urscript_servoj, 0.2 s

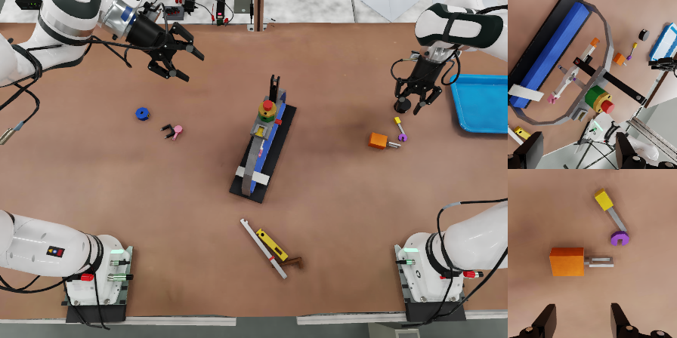R joints 4 18 -4 -113 9 102 12, 465 -487 162, -48 13 -87, -28 -96 1, 54. L joints -13 -2 -3 -119 -56 105 -10, 456 191 387, -23 -77 -60, 38 -64 67, 70. Camera -88 36 1046, 36 0 -93, -1 -100 0
servoj([0.0704, 0.3181, -0.0767, -1.9653, 0.1646, 1.7720, 0.2173]) # right
rq_move(99) # right
servoj([-0.2241, -0.0266, -0.0610, -2.0721, -0.9746, 1.8314, -0.1810]) # left
rq_move(51) # left

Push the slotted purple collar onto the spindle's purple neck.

servoj([0.0096, 0.4837, -0.1056, -1.9001, 0.1452, 1.8385, 0.0946]) # right
rq_move(97) # right
servoj([-0.2076, 0.1828, -0.0536, -1.6537, -0.7725, 1.5670, -0.0716]) # left
